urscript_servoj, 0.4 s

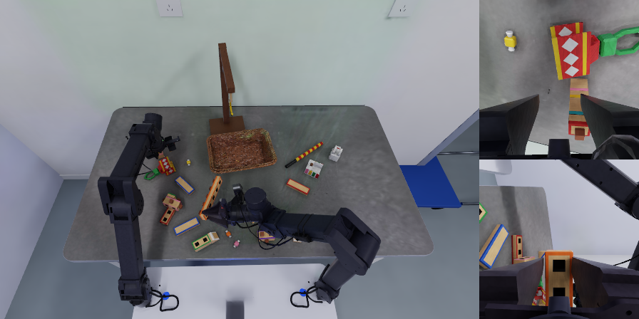R joints 47 97 42 36 -35 82, 218 89 169, 8 98 -20, 10 19 98, 31. L joints -2 127 116 -55 -2 -22, 529 289 97, 37 3 -93, -33 94 -10, 45. Camera -92 -8 955, 56 -2 -83, -3 -100 1
servoj([0.8244, 1.6965, 0.7302, 0.6348, -0.6156, 1.4392]) # right
rq_move(164) # right
servoj([-0.0415, 2.2208, 2.0327, -0.9672, -0.0281, -0.3791]) # left
rq_move(123) # left

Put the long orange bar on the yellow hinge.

servoj([0.8528, 1.6325, 0.6307, 0.8060, -0.5055, 1.7023]) # right
rq_move(254) # right
servoj([-0.0884, 2.1871, 1.9770, -1.0424, 0.1358, -0.4168]) # left
rq_move(120) # left
